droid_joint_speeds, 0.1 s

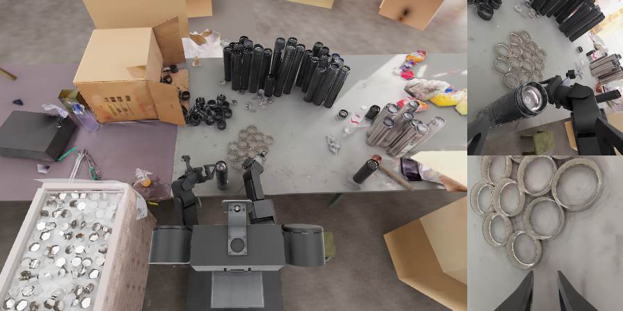R joints -22 -13 7 -77 -16 -44 58, 521 -85 91, 52 12 -84, -51 -74 -43, 22. L joints 6 1 5 127 42 14 -78, 393 126 309, 71 -58 -39, -22 -71 67, 99. Camera -153 15 1311, 52 -1 -85, -1 -100 0

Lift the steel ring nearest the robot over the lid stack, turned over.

[-0.28, -0.08, -0.23, 0.49, -0.52, -0.25, -0.06, 0.77, 0.17, 0.28, -0.02, -0.12, 0.26, 0.39, -0.26, 0.01]
